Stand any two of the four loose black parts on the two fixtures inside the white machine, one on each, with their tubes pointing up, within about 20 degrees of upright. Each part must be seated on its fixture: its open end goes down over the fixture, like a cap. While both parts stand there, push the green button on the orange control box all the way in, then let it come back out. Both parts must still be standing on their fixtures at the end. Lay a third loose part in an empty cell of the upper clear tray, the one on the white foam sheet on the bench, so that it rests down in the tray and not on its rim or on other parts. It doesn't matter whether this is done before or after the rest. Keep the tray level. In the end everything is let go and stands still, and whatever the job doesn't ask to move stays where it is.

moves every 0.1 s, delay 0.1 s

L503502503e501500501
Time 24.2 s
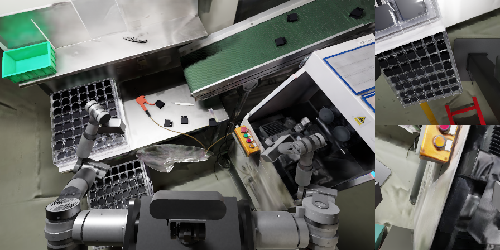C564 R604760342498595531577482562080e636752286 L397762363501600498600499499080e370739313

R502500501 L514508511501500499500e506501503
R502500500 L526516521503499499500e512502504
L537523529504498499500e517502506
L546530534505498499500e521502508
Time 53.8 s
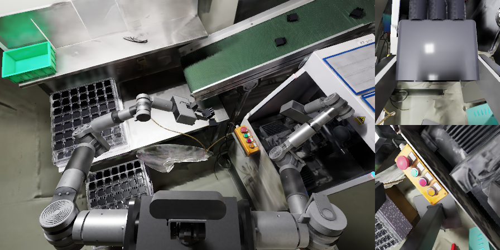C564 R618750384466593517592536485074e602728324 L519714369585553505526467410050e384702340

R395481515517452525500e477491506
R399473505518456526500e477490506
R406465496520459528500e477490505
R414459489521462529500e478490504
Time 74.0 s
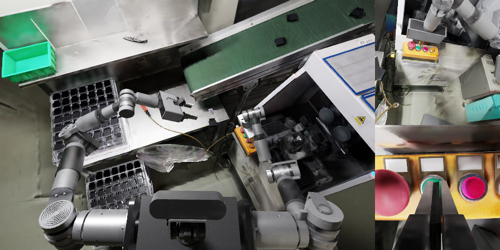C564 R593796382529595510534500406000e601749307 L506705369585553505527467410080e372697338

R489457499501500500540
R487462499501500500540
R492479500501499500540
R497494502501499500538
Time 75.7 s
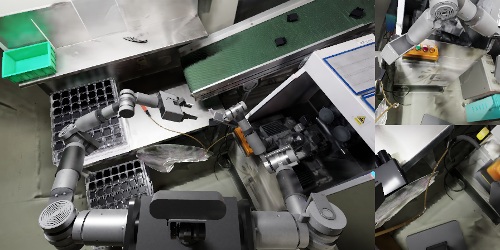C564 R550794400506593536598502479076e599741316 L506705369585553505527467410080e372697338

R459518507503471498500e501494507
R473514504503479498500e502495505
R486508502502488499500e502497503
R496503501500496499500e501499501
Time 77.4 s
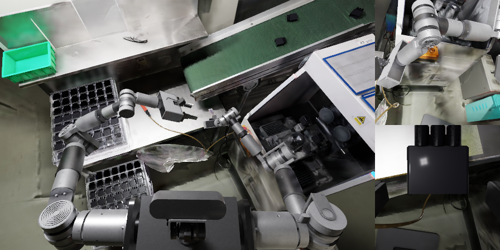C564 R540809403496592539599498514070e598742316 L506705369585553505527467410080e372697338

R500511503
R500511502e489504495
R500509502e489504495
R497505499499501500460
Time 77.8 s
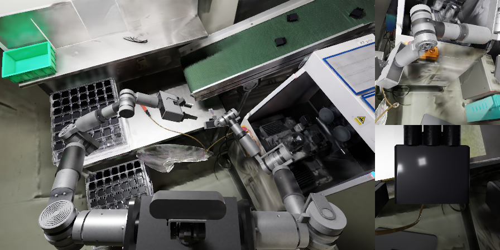C564 R540813405496592539599498514070e596743315 L506705369585553505527467410080e372697338

R499501499500500499460
R499500500500500500460
R500500500500500500460
R500500500500500500460
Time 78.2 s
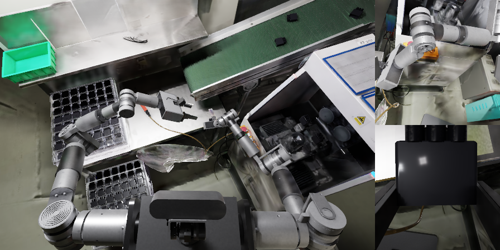C564 R540814404497592539599497515050e595743314 L506705369585553505527467410080e372697338

R500500500500500500460
R500491499
R500483498
R500474498
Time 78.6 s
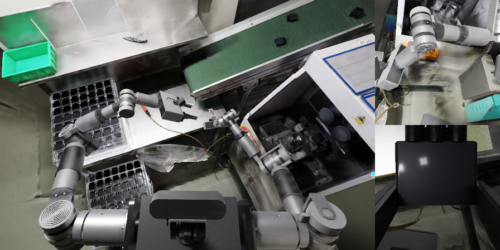C564 R539811403497592538599497515050e595743315 L506705369585553505527467410080e372697338

R501468498
R500470499
R500476499e499500500
R500488500e496502498
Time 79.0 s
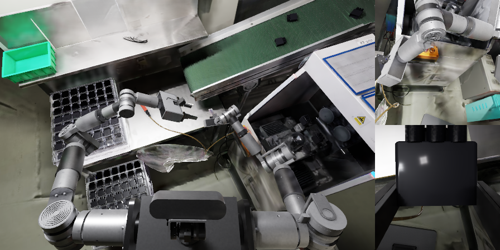C564 R540799403498592539599497514050e597741316 L506705369585553505527467410080e372697338

R498496500
hold
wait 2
R497501497498500502490e499501499
R487505489494501508490e495503497
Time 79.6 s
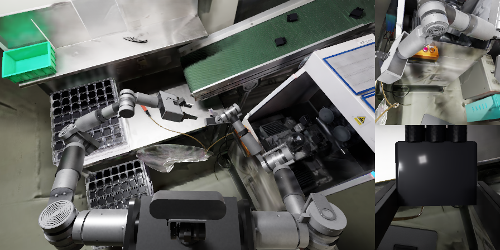C564 R540798402496592538599498514050e595742316 L506705369585553505527467410080e372697338

R472507479488503515490e491505494
R459507470482504522490e485506492
R447501464479504529490e482507490
R438491460476505534490e480509487
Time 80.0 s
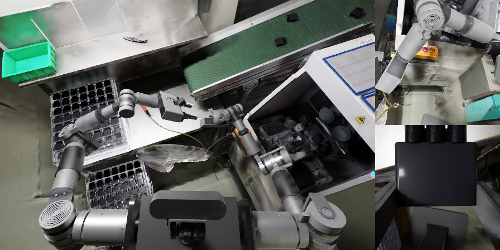C564 R523799391467593517594532506050e590744313 L506705369585553505527467410080e372697338

R436478461474506538490e478508486
R438465467474507541490e478508485
R445452475474509544490e479507484
R457444486475510544490e479507484
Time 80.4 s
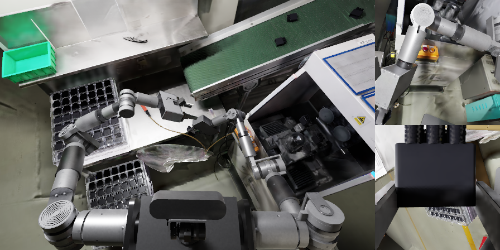C564 R496784377418557493557579477050e582747307 L506705369585553505527467410080e372697338

R473443496478510543490e481505485
R487447505480511539490e483505485
R499455511482512534490e486505486
R507466512486511529490e489504488
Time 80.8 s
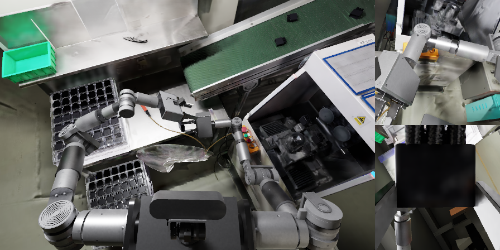C564 R490760379400499500500585447050e575749302 L506705369585553505527467410080e372697338

R510478510489508522490e491502492
R506489507494504512490e495501496
R502496503498502504490e498501498
hold
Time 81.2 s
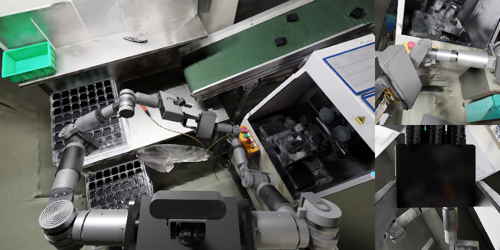C564 R492754382403479508478577440050e572750299 L506705369585553505527467410080e372697338

hold
hold
hold
L494509507499498501500e500509498
L478535525496494505500e501530491
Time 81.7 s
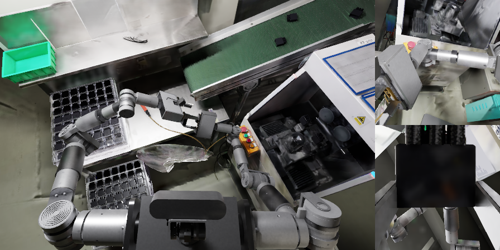C564 R492754382403479508478577440050e572750299 L505706369584554506528466410080e372701336

L458568539491489509500e502552482
L445590537487486511500e502563474
L444593524485487511500e503559471
L462566507488492507500e503539479
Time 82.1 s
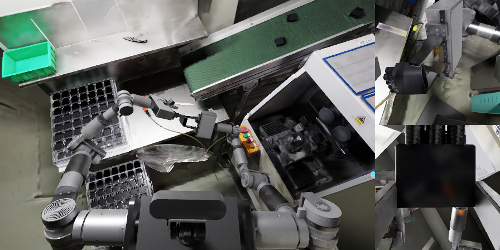C564 R492754382403479508478577440050e572750299 L483739384572568510549460422080e373717330

L487526500495497502500e501516491
L498505500
hold
hold
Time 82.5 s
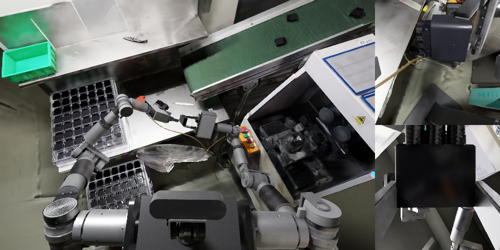C564 R492754382403479508478577440050e572750299 L479747385570570509552458426080e375726326

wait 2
L512510502e509505500
L534528504501501499500e526514500
L540531500e529515499
L523518496e516509499
L506504498
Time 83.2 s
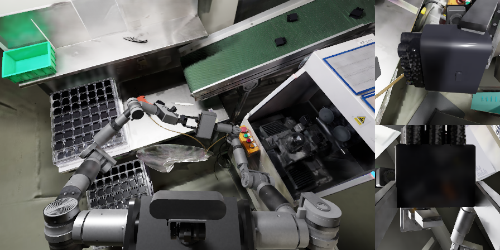C564 R492754382403479508478577440050e572750299 L491756385571570509550458425080e381729326

hold
hold
hold
L500500500501500500460
L500501500501500500460
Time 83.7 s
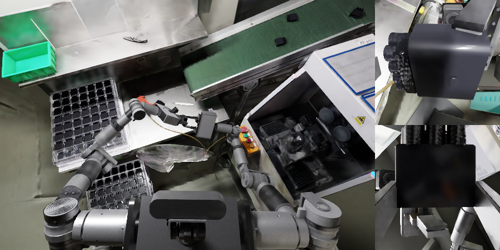C564 R492754382403479508478577440050e572750299 L491756386571570509551458425061e382729326

L500500500500500500460
L500500500500500500460
L500500500500500500460
L500500500500500500460
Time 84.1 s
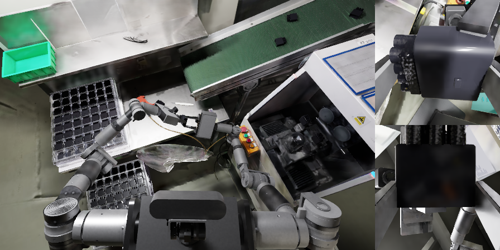C564 R492754382403478508478577440050e572750299 L491756386571570510551459425053e382729326

R500500500500500500531
R500500500500500500531
R500500500500500500523
hold
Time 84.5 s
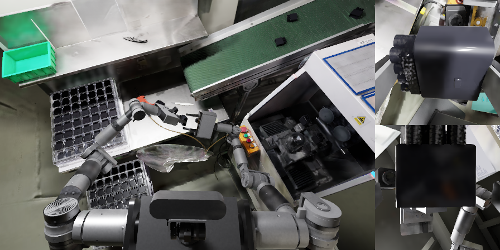C564 R492754382403478508478577440080e573750299 L491756386571570510551459424053e382729326

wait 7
R517504499e508503499
R547510497e524509497
R554513497e528511496
R528509499e515506497
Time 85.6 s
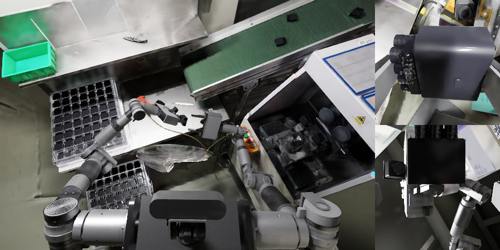C564 R506757380403479508478577440080e577752298 L491756386571570510551459424053e382729326

R508503500
hold
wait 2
L486510501501501505490e494498500
L446535502504505517490e478494497
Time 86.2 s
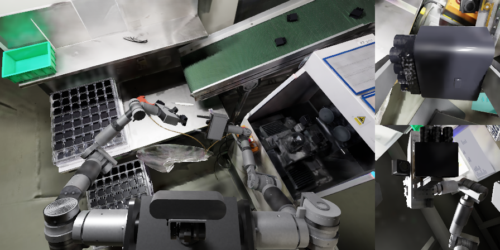C564 R508758380403479509478577440080e580753297 L489757386570571510551460424053e378728325

L394559503506509530490e458489493
L348568499504512540490e444483488
L399540498501507525490e463488491
L388528491499507526490e462485488
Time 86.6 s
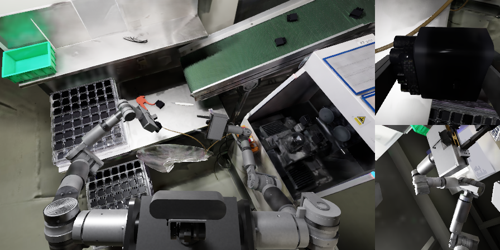C564 R508758380403479509478577440080e580753297 L443780386534594507551488415053e363723322

L334527478495514540490e448477482
L385514485495506526490e464482487
L402501481494504521490e469483487
L385494472491509526490e466480484
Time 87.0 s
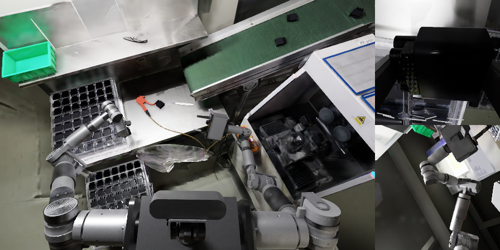C564 R508758380403479509478577440080e580753297 L392787378492600498538501407053e349717317

L414491478493504519490e474484487
L466495490497500507490e490493495
L493499498
hold
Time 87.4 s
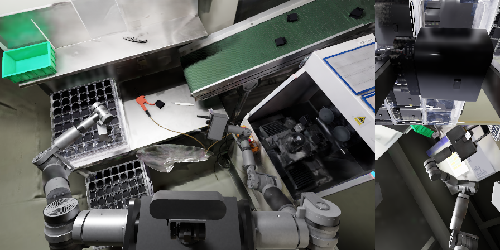C564 R508758380403479509478577440080e580753297 L369784373475597493535502406053e342713314

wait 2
L503509498501502502490e503509498
L509525495503504503490e509524493
L511528492502503503490e510527491
L507517492e506515495
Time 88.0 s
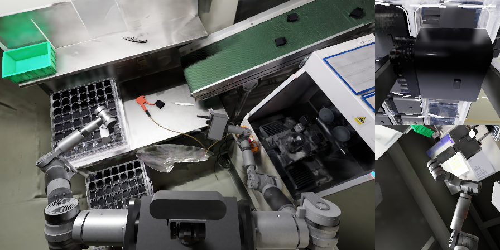C564 R508758380403479509478577440080e580753297 L371791371471596496531506405053e343718312

L504505498
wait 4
L499501500
L498502500500499499490
L499502500
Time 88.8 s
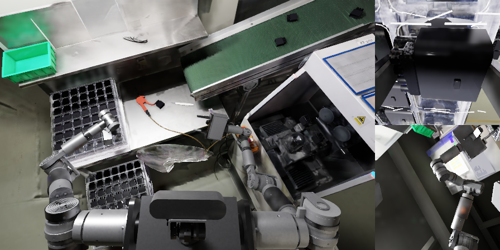C564 R508758380403479509478577440080e580753297 L372793371472596496531506405053e345721311

L499502500e504509497
L499503500e504510496
L500504500
L500503500500499500490
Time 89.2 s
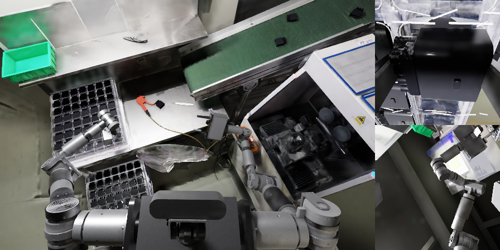C564 R508758380403479509478577440080e580753297 L371794371472596496532505405053e345723310

hold
L500502500
L500502500
L500502500
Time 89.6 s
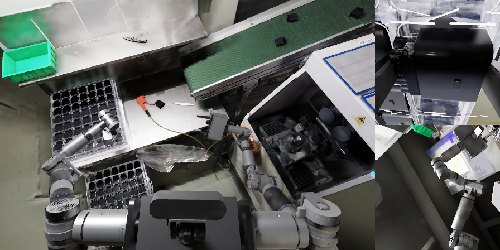C564 R508758380403479509478577440080e580753297 L371794371472596496532505405053e346723310

L500503500
L500503500
hold
L500502500e502506497
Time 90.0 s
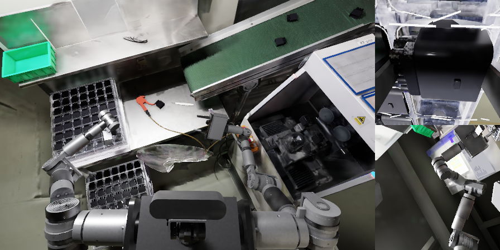C564 R508758380403479509478577440080e580753297 L371795371472596496532506406053e346724310

L500502499e502506497
L501503499
hold
hold
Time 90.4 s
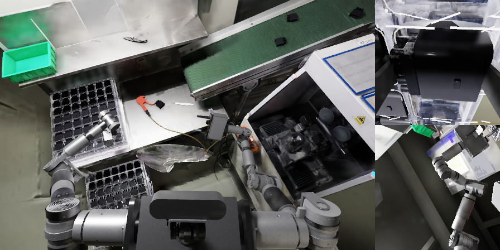C564 R508758380403479509478577440080e580753297 L371796371472596496532505405053e347725310

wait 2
L500500500500500500514
L500500500500500500509
L500500500500500500506
hold
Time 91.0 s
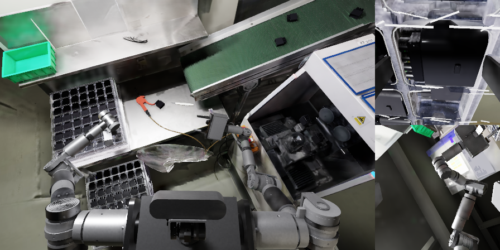C564 R508758380403479509478577440080e580753297 L371796371472596496532506405062e347725310

hold
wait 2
L501494500
L502489500
L504480501
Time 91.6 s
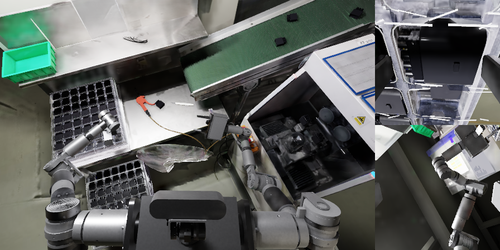C564 R508758380403479509478577440080e580753297 L371794371471596496532505405062e347724310

L506473502
L508466504501500499517
L510461504501500499517
L510465504
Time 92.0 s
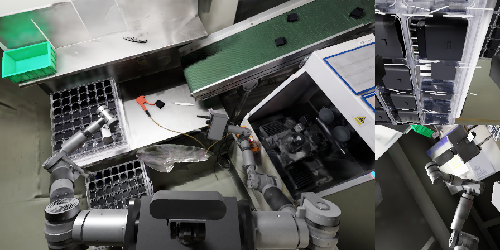C564 R508758380403479509478577440080e580753297 L374781371472596495533505406079e347721313

L509470504
L505484503
L502495502
hold
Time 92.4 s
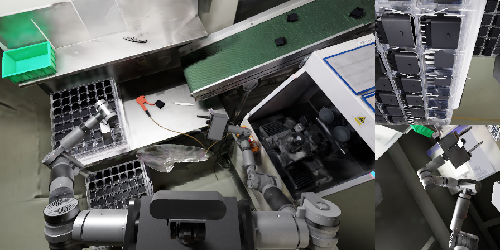C564 R508758380403479509478577440080e580753297 L376773372472596496532506406079e348718316

hold
hold
hold
hold
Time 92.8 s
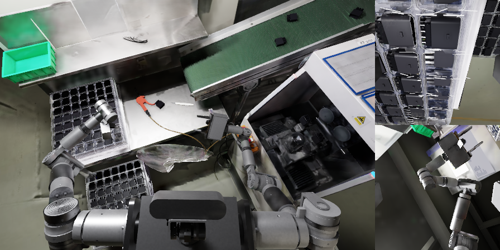C564 R508758380403479509478577440080e580753297 L376773372472596496532506406079e348718316

hold
hold
hold
hold
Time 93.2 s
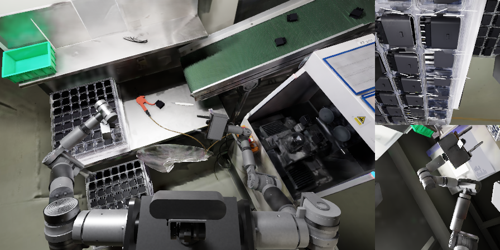C564 R508758380403479509478577440080e580753297 L376773372472596496532506406079e348718316

hold
hold
hold
hold
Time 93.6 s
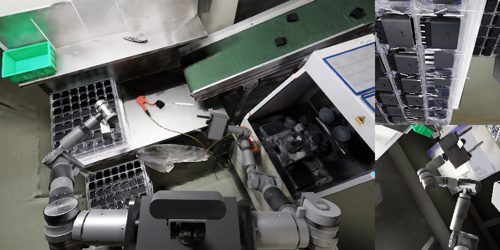C564 R508758380403479509478577440080e580753297 L376773372472596496532506406079e348718316

done
